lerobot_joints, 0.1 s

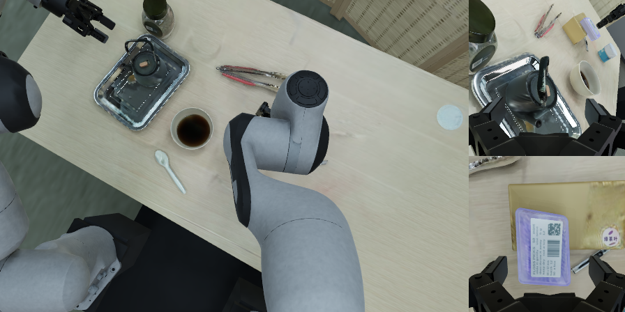R joints 22 17 -3 -125 1 142 -21, 525 -62 122, 0 -1 -100, -9 -100 1, 85. L joints 24 48 19 -83 -54 78 52, 548 457 137, 0 -86 -51, -63 -39 67, 85. Camera 312 -34 1001, 11 5 -99, 45 -89 0
{"right_j1.pos": 22.3, "right_j2.pos": 16.8, "right_j3.pos": -2.7, "right_j4.pos": -125.3, "right_j5.pos": 0.7, "right_j6.pos": 141.8, "right_j7.pos": -20.5, "right_grip.pos": 100, "left_j1.pos": 23.8, "left_j2.pos": 47.7, "left_j3.pos": 19.3, "left_j4.pos": -83.4, "left_j5.pos": -53.7, "left_j6.pos": 78.5, "left_j7.pos": 51.8, "left_grip.pos": 100}

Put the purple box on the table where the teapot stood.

{"right_j1.pos": 22.3, "right_j2.pos": 19.6, "right_j3.pos": -2.5, "right_j4.pos": -124.2, "right_j5.pos": 0.9, "right_j6.pos": 143.8, "right_j7.pos": -20.5, "right_grip.pos": 100, "left_j1.pos": 14.1, "left_j2.pos": 35.6, "left_j3.pos": 23.0, "left_j4.pos": -95.5, "left_j5.pos": -44.9, "left_j6.pos": 89.7, "left_j7.pos": 56.3, "left_grip.pos": 100}
